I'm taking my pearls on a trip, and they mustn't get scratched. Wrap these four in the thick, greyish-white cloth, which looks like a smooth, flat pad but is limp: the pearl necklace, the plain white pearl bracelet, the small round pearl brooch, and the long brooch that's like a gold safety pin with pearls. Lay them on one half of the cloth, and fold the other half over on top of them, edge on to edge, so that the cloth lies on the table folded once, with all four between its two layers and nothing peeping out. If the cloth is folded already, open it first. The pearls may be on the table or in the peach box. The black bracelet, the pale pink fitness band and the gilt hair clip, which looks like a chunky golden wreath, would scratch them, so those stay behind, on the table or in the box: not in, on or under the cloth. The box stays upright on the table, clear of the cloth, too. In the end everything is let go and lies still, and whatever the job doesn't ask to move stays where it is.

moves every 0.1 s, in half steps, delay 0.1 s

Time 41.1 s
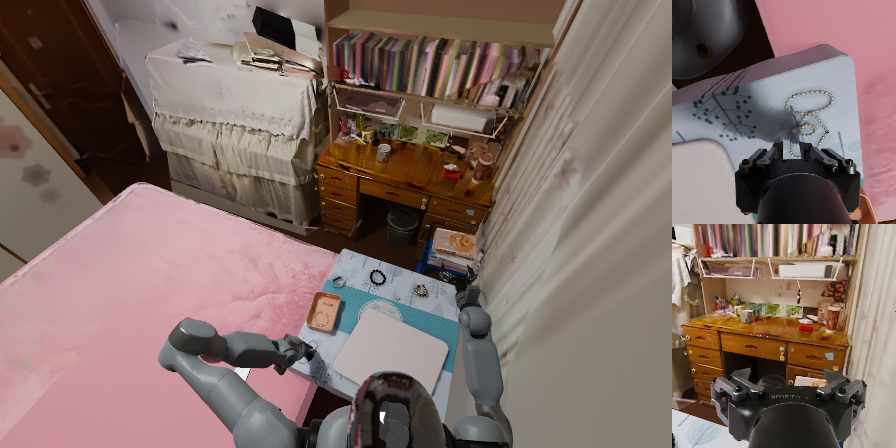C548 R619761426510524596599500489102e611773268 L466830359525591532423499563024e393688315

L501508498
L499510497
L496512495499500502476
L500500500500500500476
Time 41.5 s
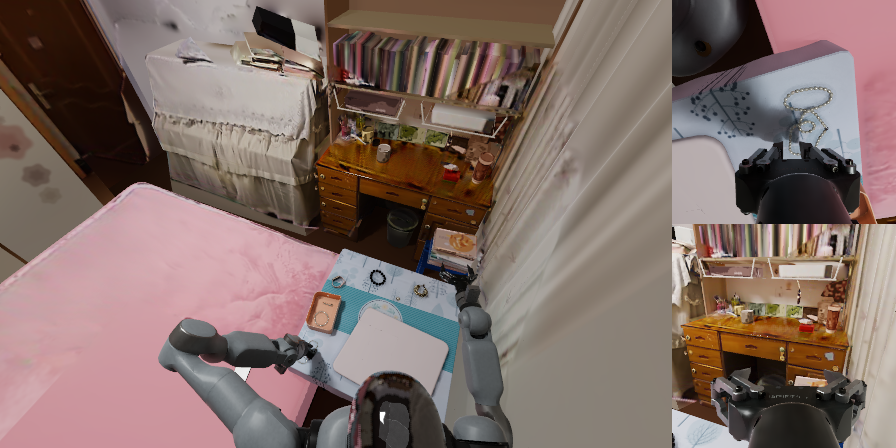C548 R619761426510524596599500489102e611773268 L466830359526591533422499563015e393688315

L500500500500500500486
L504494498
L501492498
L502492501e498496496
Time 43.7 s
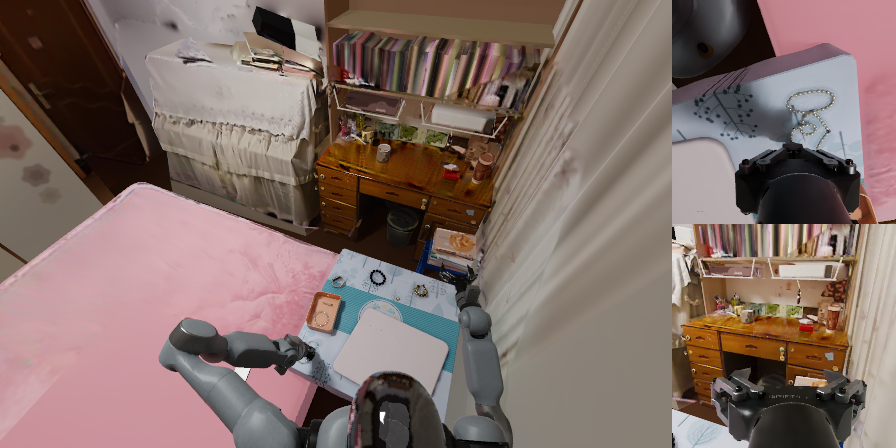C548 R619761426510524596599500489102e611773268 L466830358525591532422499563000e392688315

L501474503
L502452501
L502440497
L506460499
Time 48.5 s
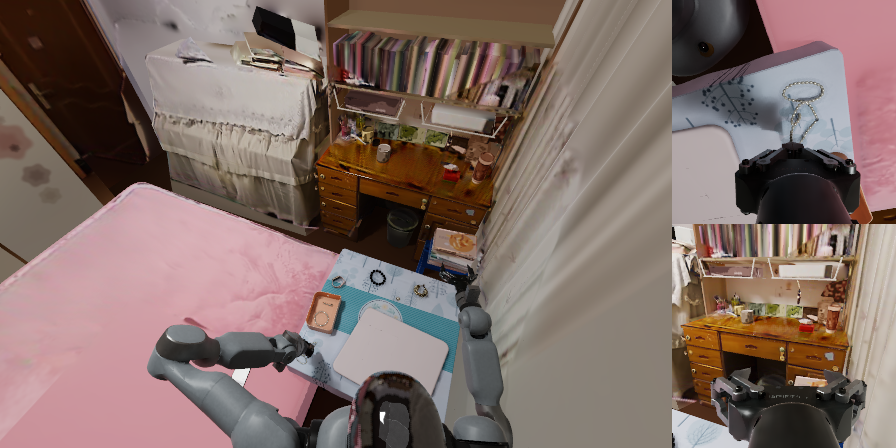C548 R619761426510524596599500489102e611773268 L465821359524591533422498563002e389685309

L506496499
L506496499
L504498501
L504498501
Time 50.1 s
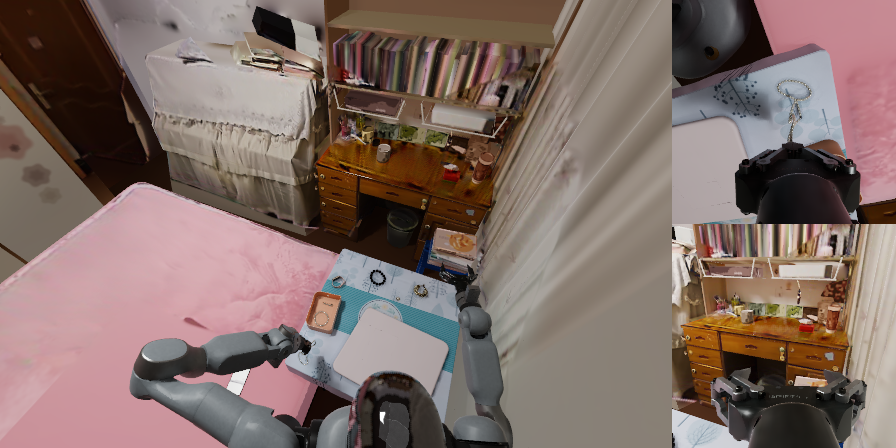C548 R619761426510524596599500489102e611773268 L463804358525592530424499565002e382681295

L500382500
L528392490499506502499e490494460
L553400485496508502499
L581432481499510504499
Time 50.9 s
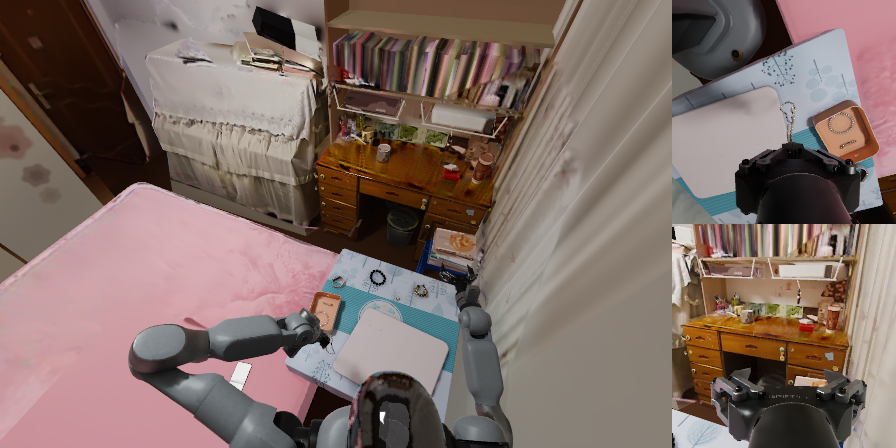C548 R619761426510524596599500489102e611773268 L489777349522595523431498572002e397659307

L603500460497510505499
L606500459497510505499
L606500459497510505499
L607498465497510505499
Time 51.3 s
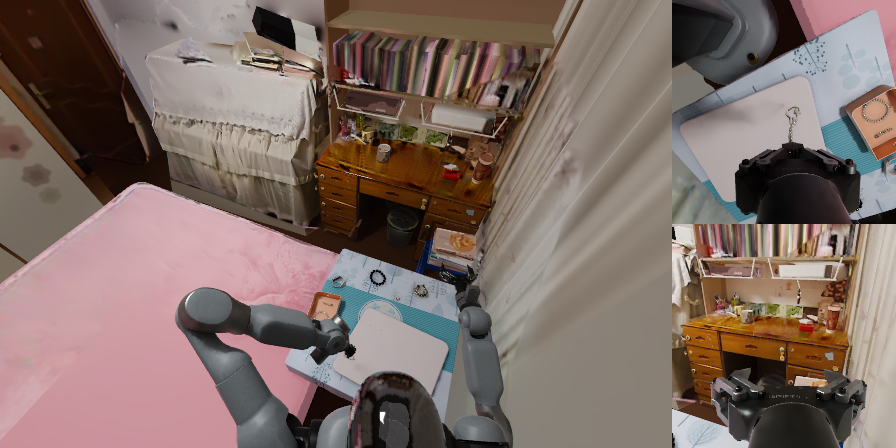C548 R619761426510524596599500489102e611773268 L511777340520596519436499577002e421651325

L607498465497510505499e613506562
L608502470498510503499e606524557
L610506467498510503499
L582530480498506503499
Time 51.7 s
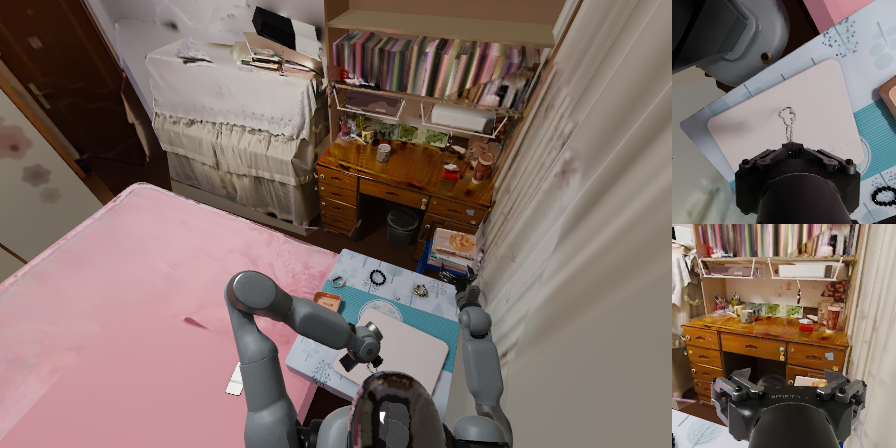C548 R619761426510524596599500489102e611773268 L532778331517597514442498581002e442654337

L555556493499506502499e555580548
L501574513e494602546
L469578518
L448578528
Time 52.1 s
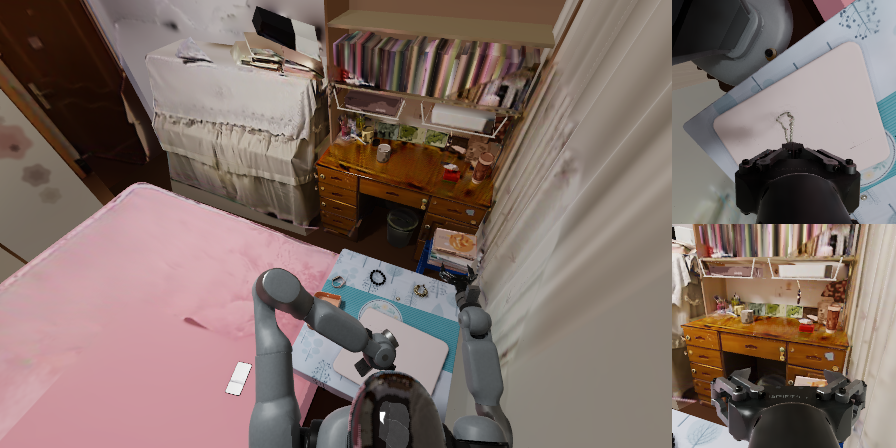C548 R619761426510524596599500489102e611773268 L536792332517598514445498583002e449667345

L445576526e444574509
L443576529e437578504
L442578527
L442576527
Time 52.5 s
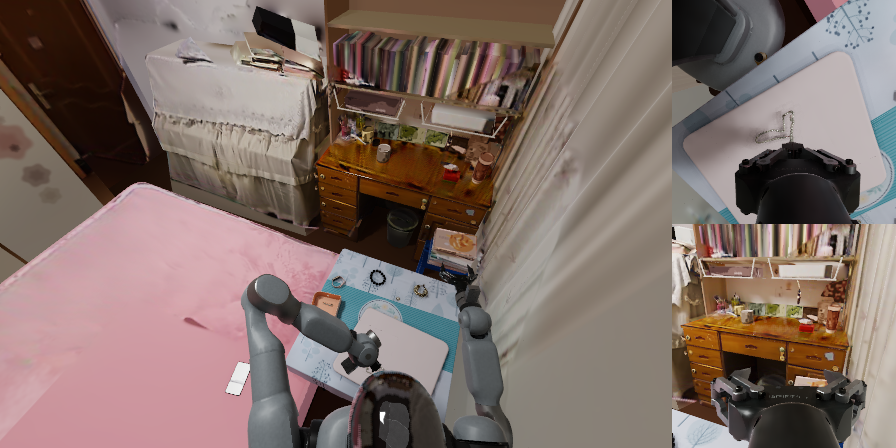C548 R619761426510524596599500489102e611773268 L525807338518598513445498583002e439680346

L441576528
L448568525
L456558524e467540493
L462542521e469530492
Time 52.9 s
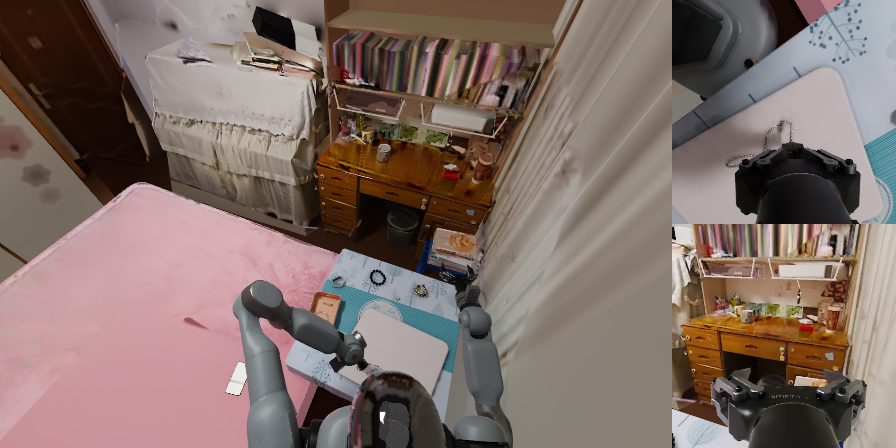C548 R619761426510524596599500489102e611773268 L516820342518598513445498583002e433687345

L465530518
L475518517
L479516515
L487510508500500500515
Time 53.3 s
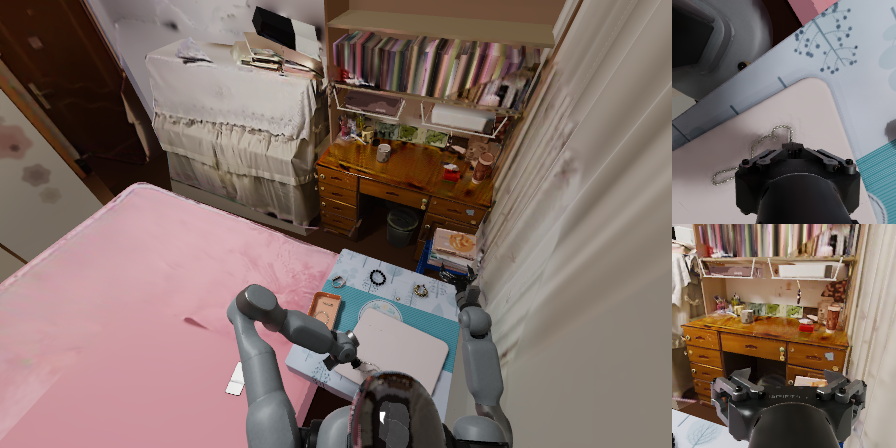C548 R619761426510524596599500489102e611773268 L511825345517598513444499583002e429690344

L492506505499498502515
L496502502499498502512
L498500503
L498500503
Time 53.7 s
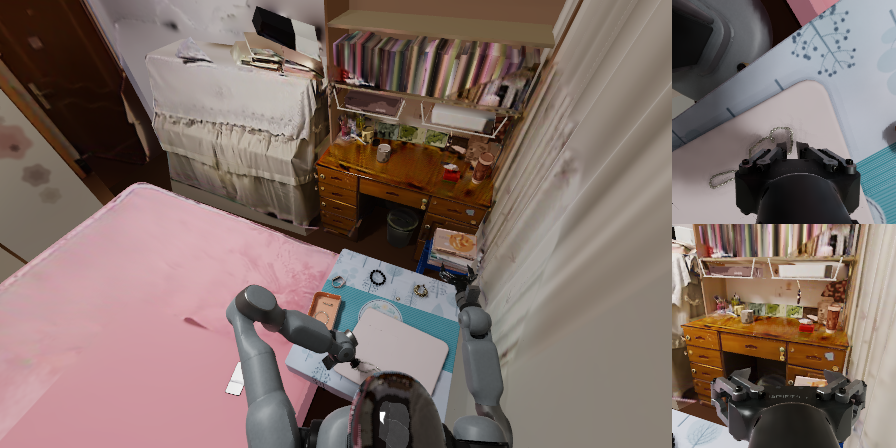C548 R619761426510524596599500489102e611773268 L510825345517598513444499583015e428689343

L498500503
L498500503
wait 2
L491472513501502498500
L485444523
L463440552502522494511
L447450573502542489511
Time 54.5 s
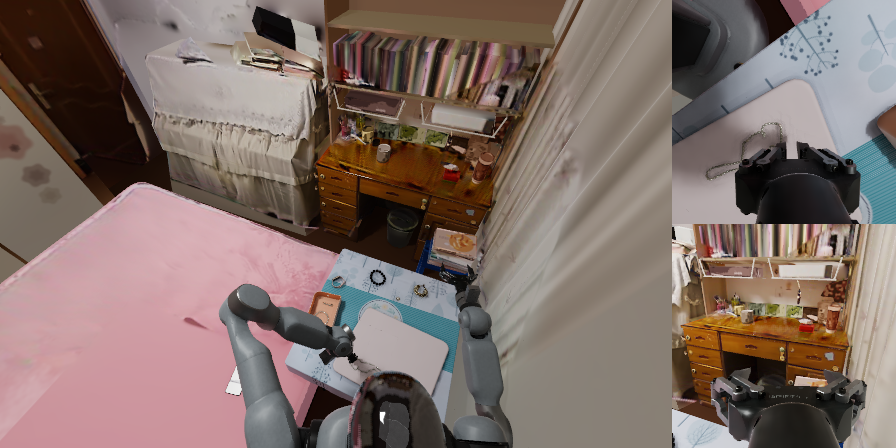C548 R619761426510524596599500489102e611773268 L508817350521597511452501588019e423683340

L422466602503540492507
L421474606503540492500e474450471
L420484612503538492500e489468483
L416492615503538492500
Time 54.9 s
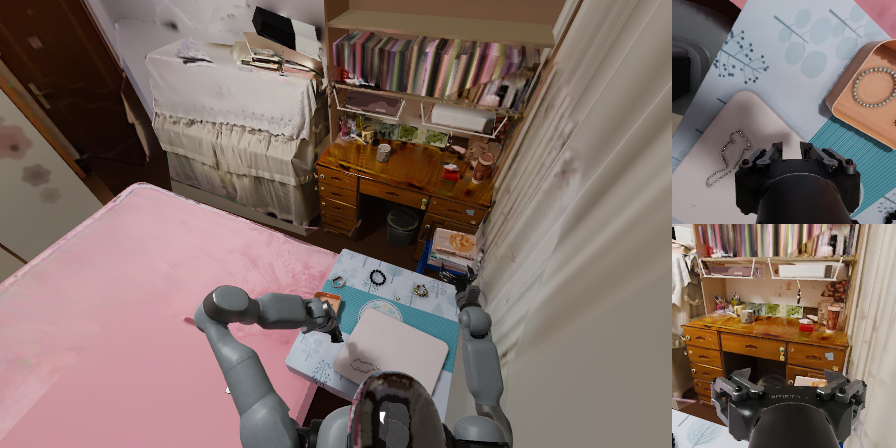C548 R619761426510524596599500489102e611773268 L494811368531595503483502598025e415674334

L415498616505538492500
L415500616505538492500
L417504613503538492500
L416504615504540493500
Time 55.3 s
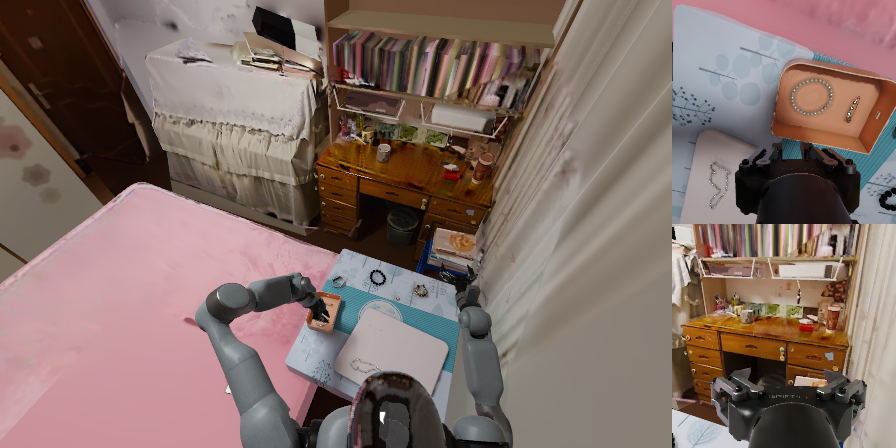C548 R619761426510524596599500489102e611773268 L477811391539592492518501598025e418679337

L427504601505530496500
L440502585504522498500
L467502547503512499500
L485500523
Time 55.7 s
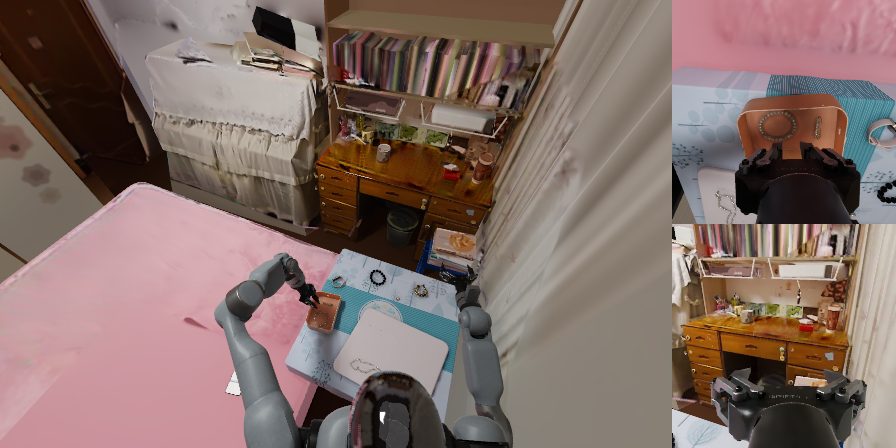C548 R619761426510524596599500489102e611773268 L468811403539591489531499595025e423687341

hold
Le492506497
Le492506497
L499502497
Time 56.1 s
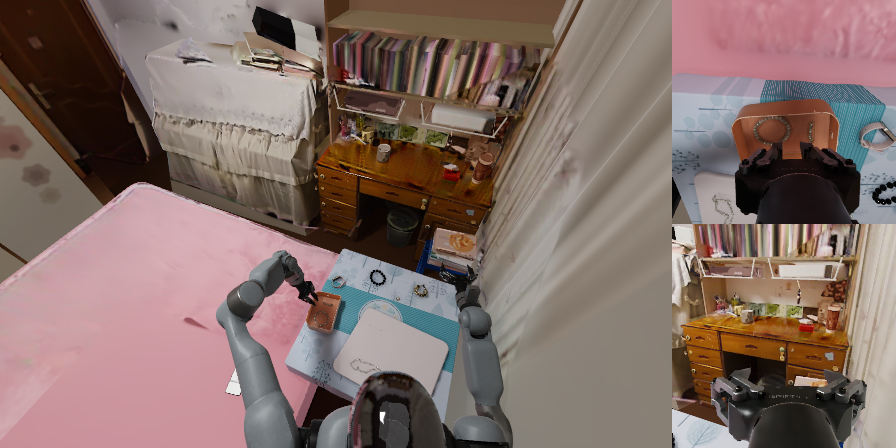C548 R619761426510524596599500489102e611773268 L468811404539591489531498595025e423688341

L498502496
hold
hold
hold
hold
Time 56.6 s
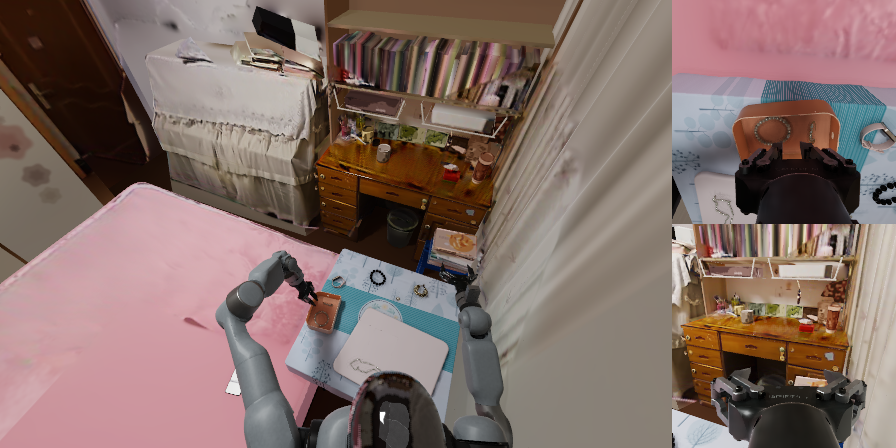C548 R619761426510524596599500489102e611773268 L468811404539591489531498595025e423689341

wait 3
L515534495
L527566491
L533580486
L530572494
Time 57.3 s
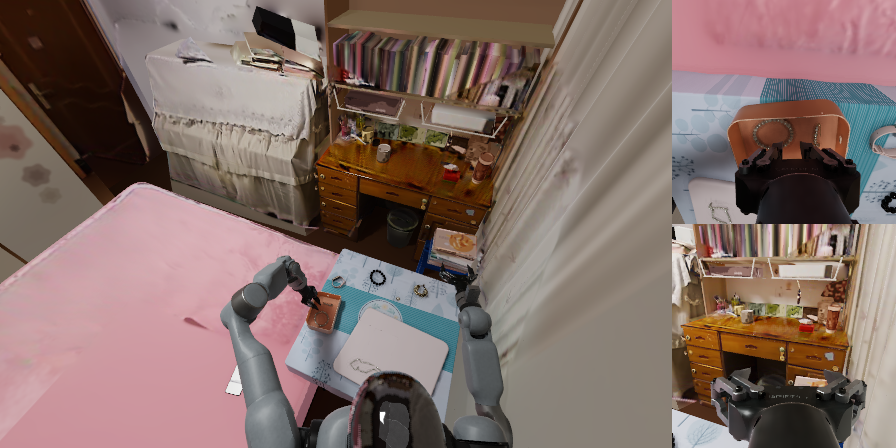C548 R619761426510524596599500489102e611773268 L473823401539591488531499595025e426695343

L520548499
L511524502
L503506509
L506504506
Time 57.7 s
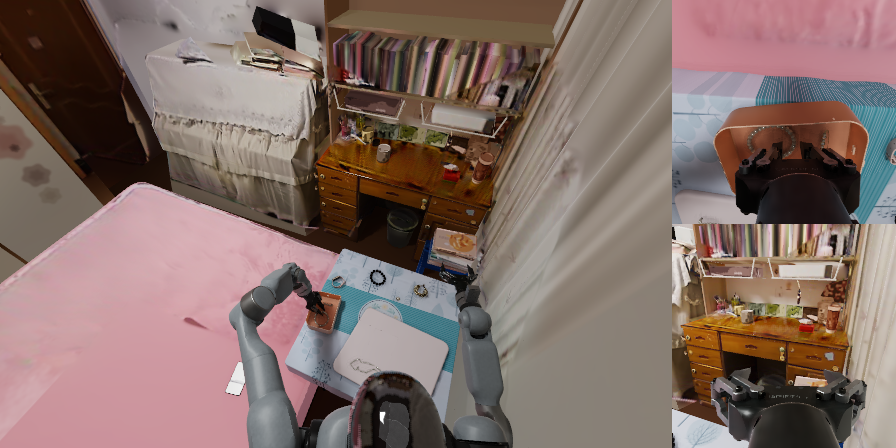C548 R619761426510524596599500489102e611773268 L475829400539591488531499595025e428699344

L505504503e497512498
L502504504e495512497
L501506503499498497475
L499508502500500500475
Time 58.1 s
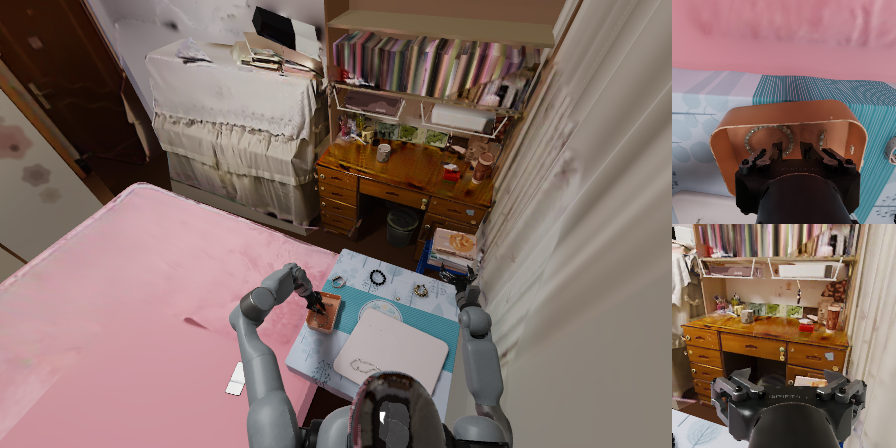C548 R619761426510524596599500489102e611773268 L476829401540591489531498595011e428701343

L497506498499500502484
L499504497499500502494
L499492497500500500494
L498480496500500500494
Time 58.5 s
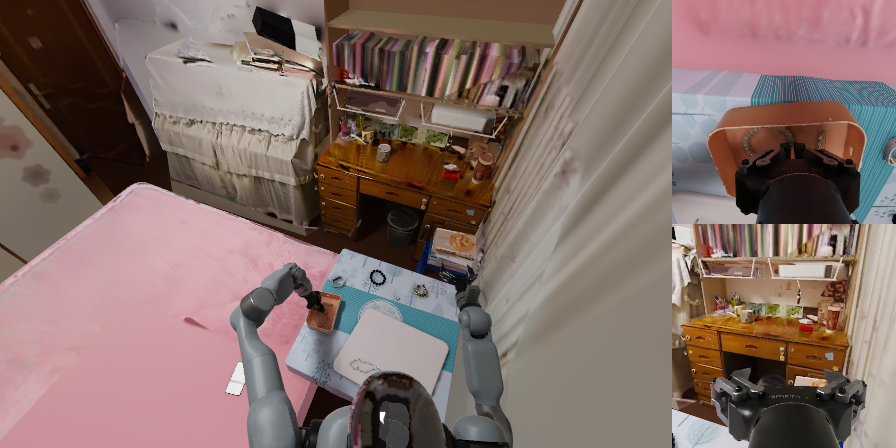C548 R619761426510524596599500489102e611773268 L475829400540591488531499595007e427698343

L499442502
L501412506
L503402507
L503410499
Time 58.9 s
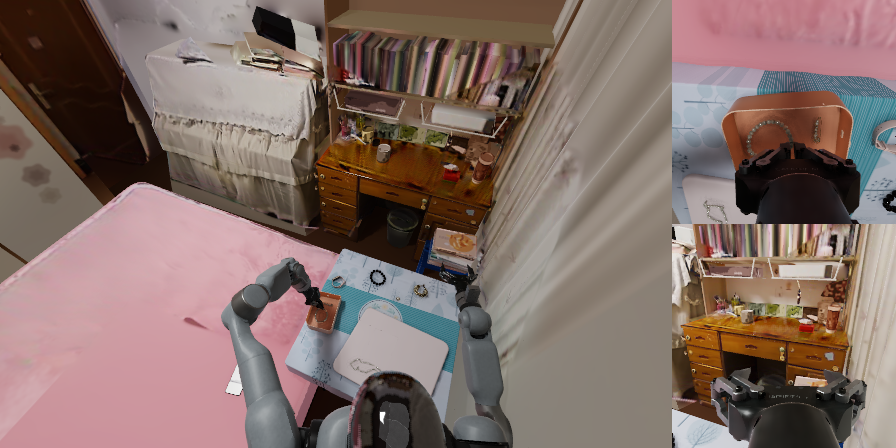C548 R619761426510524596599500489102e611773268 L475813401539591489531499595007e424691341

L504448498
L503482499
hold
hold
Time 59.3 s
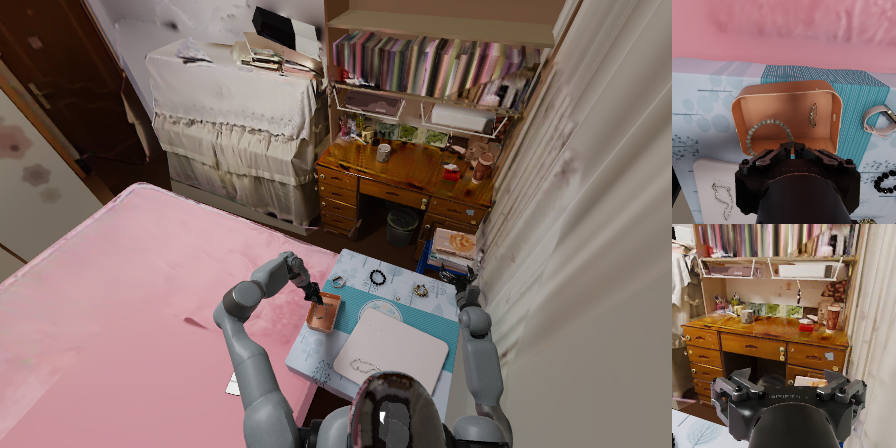C548 R619761426510524596599500489102e611773268 L475808401540591488531499595007e421685339

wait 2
L521486483500496500494
L542472465500492500494
L575476437500488500494
L594490415498484499494
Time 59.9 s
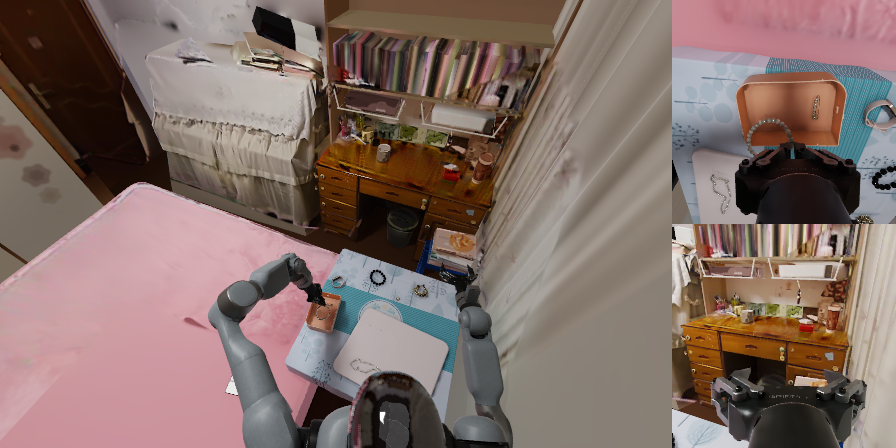C548 R619761426510524596599500489102e611773268 L482805396539592493523498597007e419681338

L603498398497484498494
L602498399498484499494
L602498402498486499494
L602500402498486499494e491516499
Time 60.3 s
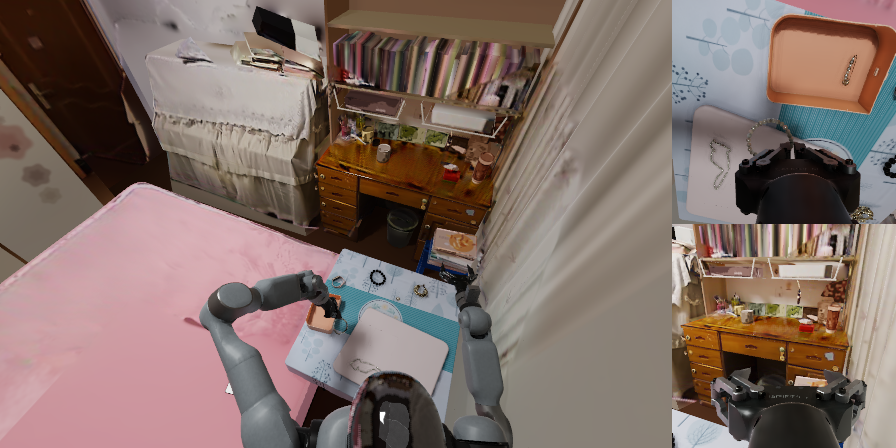C548 R619761426510524596599500489102e611773268 L504805376540592499508498600007e417678336

L599506403498484499494e497530505
L602510399498484496494
L599514400498484499494
L599512403498484499494
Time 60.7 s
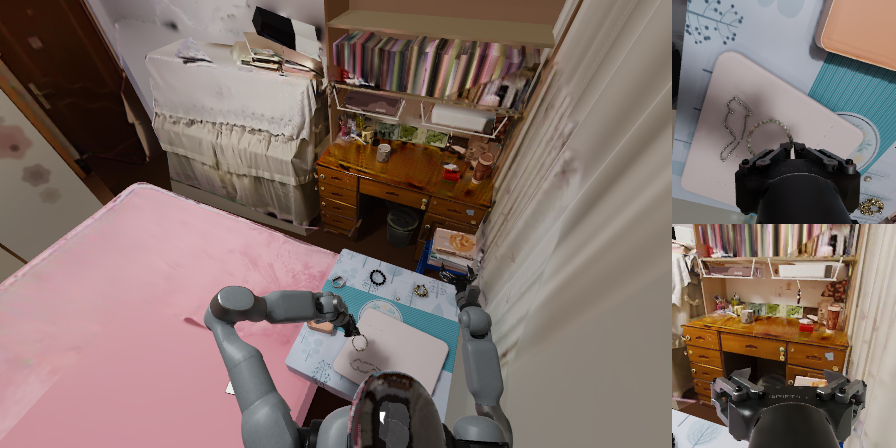C548 R619761426510524596599500489102e611773268 L521807361540591504494498600007e419683338

L598512401498486499494
L597514406500484500494
L598514404498484499494e585548539
L598514401498484499494e599546536
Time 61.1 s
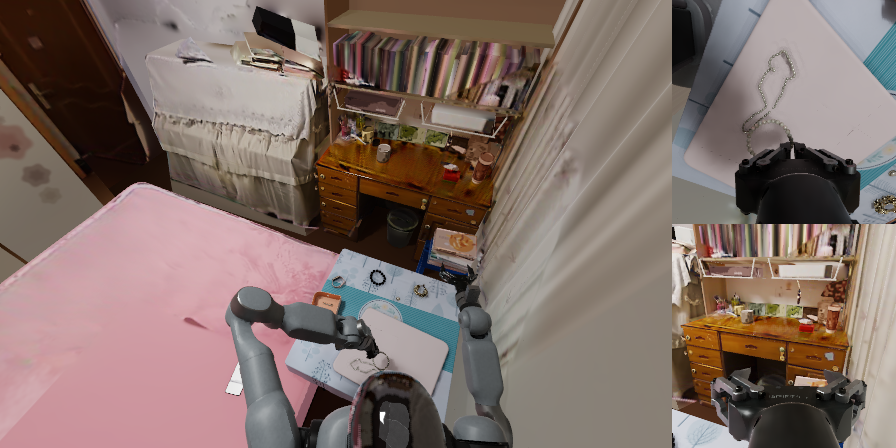C548 R619761426510524596599500489102e611773268 L540810343540591509480499598007e431695344

L587524418501486498494
L581536419498486499494
L547552454500490500494
L524562482
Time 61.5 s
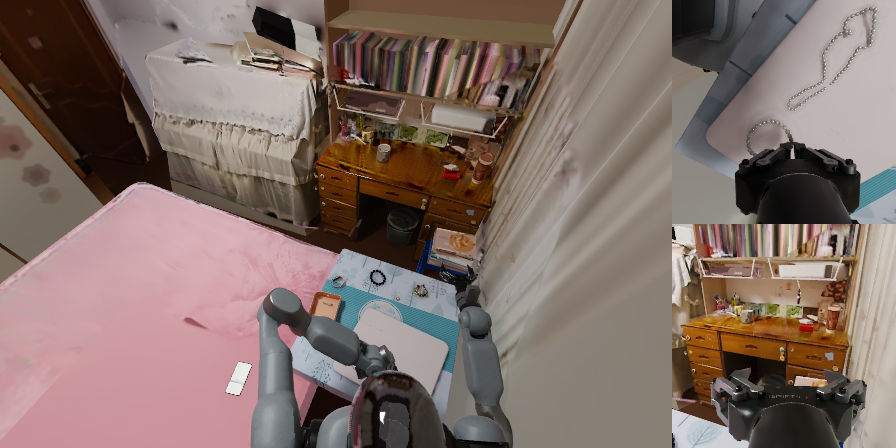C548 R619761426510524596599500489102e611773268 L556819328539591513471499596007e447707348

L501550506
L502528504e499528494
L504514505e492522495
L501512503
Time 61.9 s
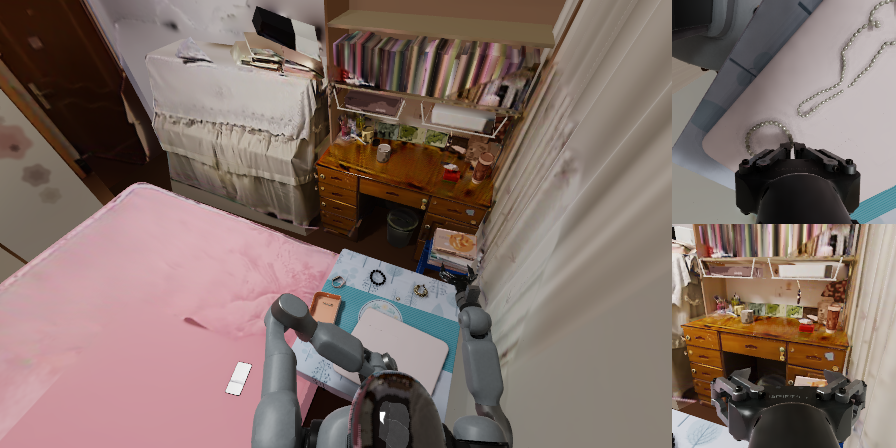C548 R619761426510524596599500489102e611773268 L556824328539591513471499596007e450713348

L501506506500500500514
L499502504500500500514
L499502504500500500512
hold
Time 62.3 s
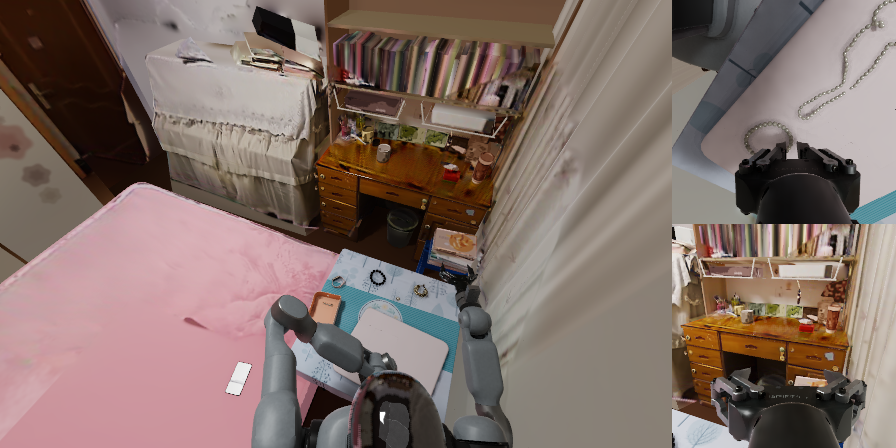C548 R619761426510524596599500489102e611773268 L556825328539591512471499596019e449714347

hold
hold
hold
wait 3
L501474513500500500517
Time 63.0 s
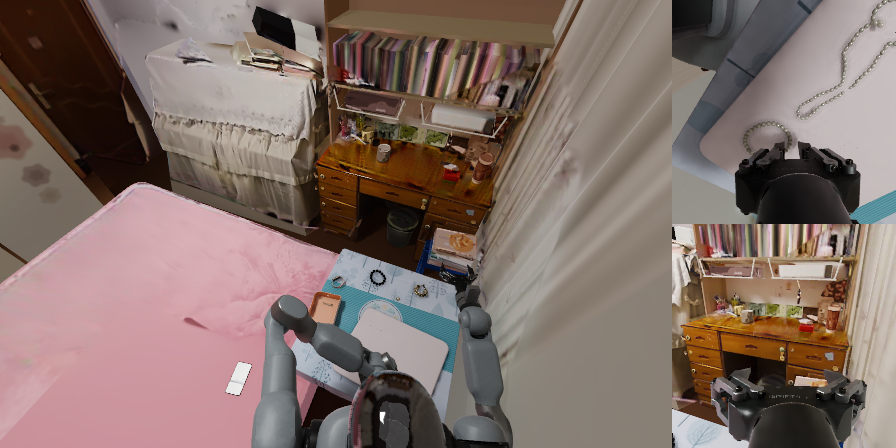C548 R619761426510524596599500489102e611773268 L556825329539591513471499596020e449713348

L500448526500500500517
L506448571504490493512
L508468601504484491500
L504486622505482492500
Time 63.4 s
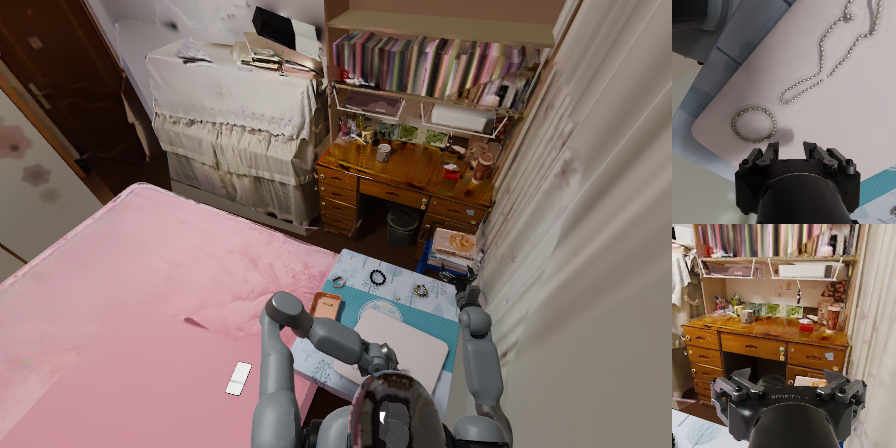C548 R619761426510524596599500489102e611773268 L556818340541590515466499594036e445709348

L506488633505482492500
L504492629505482492500
L503490634507480493500
L504492629505482492500
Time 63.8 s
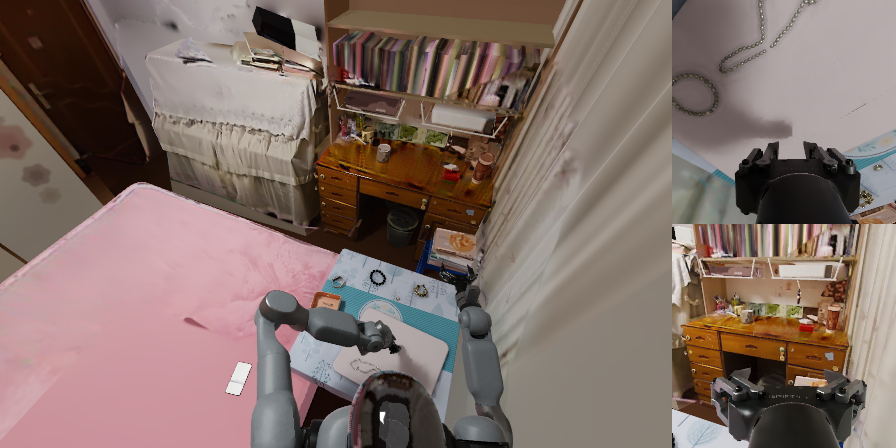C548 R619761426510524596599500489102e611773268 L557816365543587524455498589036e443707347

L506490630505482492500
L503492631505482492500
L507492629504482491500e513520499
L503494624504482493500e517524499
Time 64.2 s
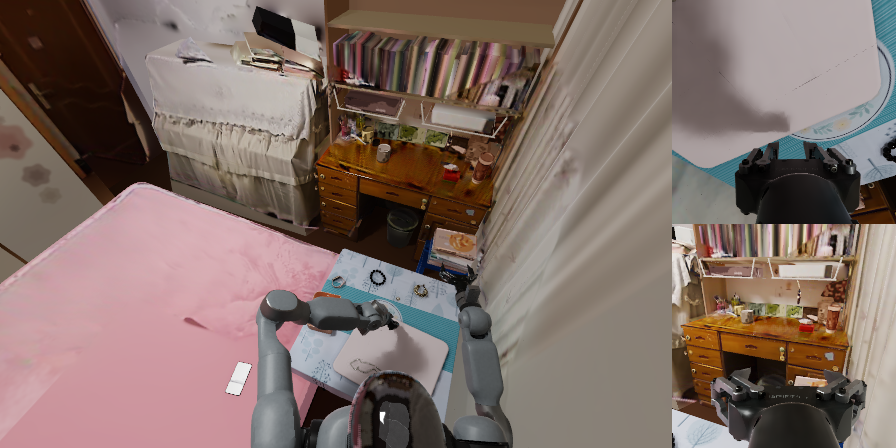C548 R619761426510524596599500489102e611773268 L558814394545583533443499582036e445709348

L502494621504484493500
L504494596503488495500
L498496575503488495500
L503498535501494496500
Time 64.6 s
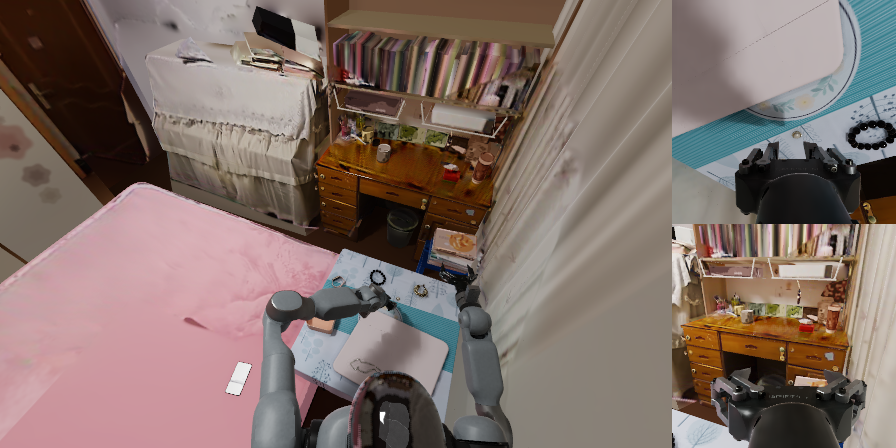C548 R619761426510524596599500489102e611773268 L558813410545581538437499578036e448711348

L502502511
L506500499
L505500496
L504498498
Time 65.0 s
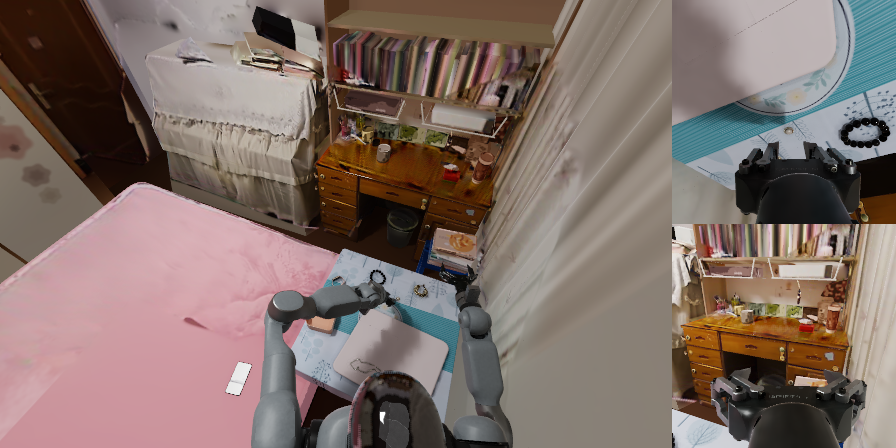C548 R619761426510524596599500489102e611773268 L558813412545581538436500577036e449711348

L504498498
L504498498
L504500498
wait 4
L514528512
L530556524
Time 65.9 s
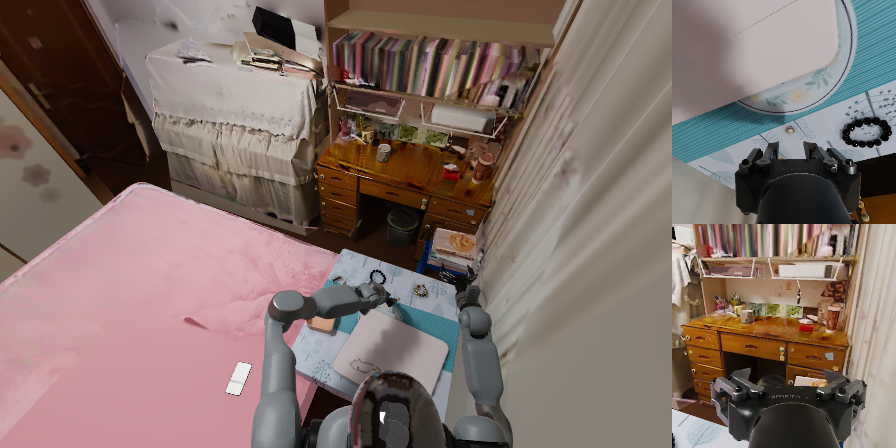C548 R619761426510524596599500489102e611773268 L560815412546580538437500577036e452713348

L530572531501500503500
L521568540
L510544533e539544487
L499526523e517534489
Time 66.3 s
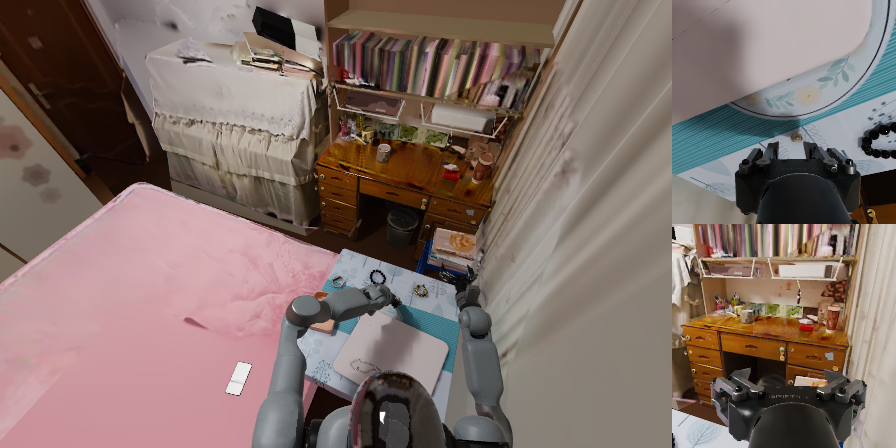C548 R619761426510524596599500489102e611773268 L567827416546581537438500578036e462720347

L497512515
L500506507
L499504504
L499506504
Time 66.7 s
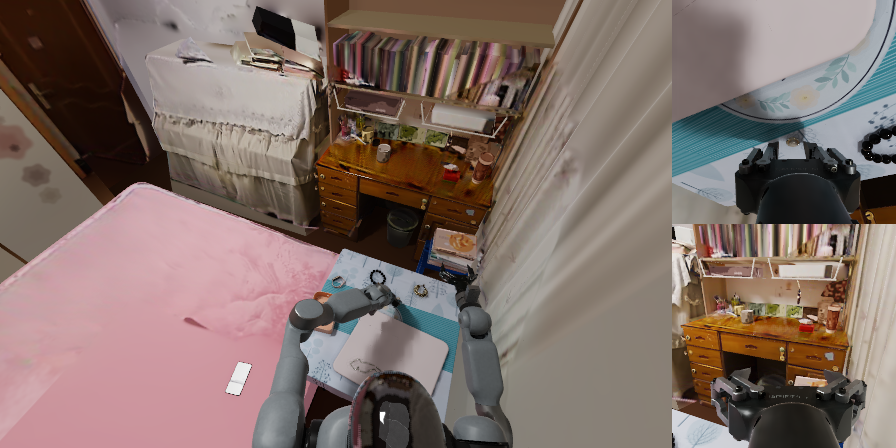C548 R619761426510524596599500489102e611773268 L567829418546581538437500577036e464724345

L498504503502500501464
L498504503502500501464e496516495
L496504502502500501475e496514495
L494504501500498500482
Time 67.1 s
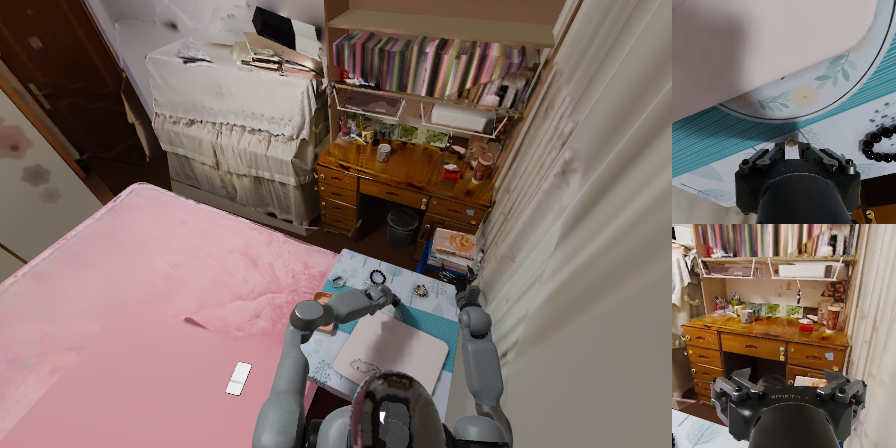C548 R619761426510524596599500489102e611773268 L568829418546580538437499578019e464725345

L493492503499498502482
L494482501499498502482
L498456503
L501438503
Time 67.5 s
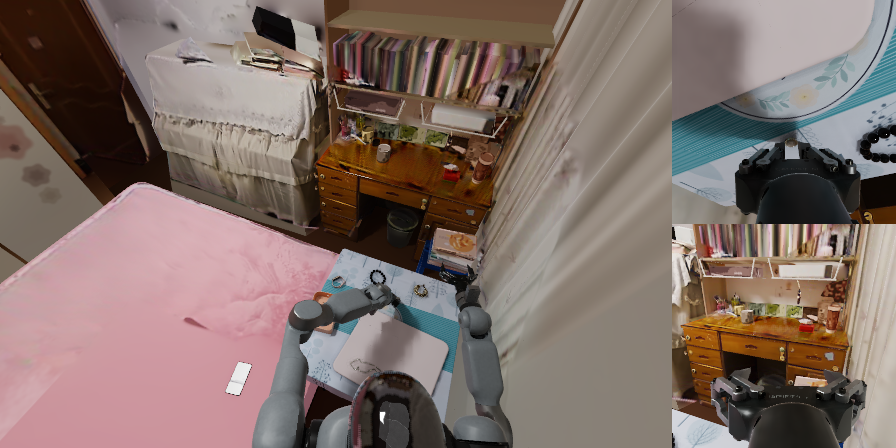C548 R619761426510524596599500489102e611773268 L567826418545581538436499577019e463724346

L503454502
L504484501
hold
hold
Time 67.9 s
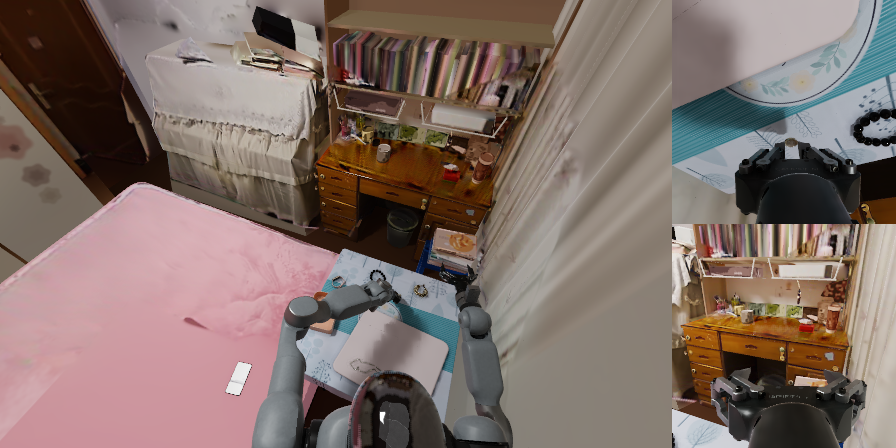C548 R619761426510524596599500489102e611773268 L567820418545581538436499577019e459721346

hold
L478498479502508501490
L459494454500514500490
L437490428500518500490
L436484411500524500490
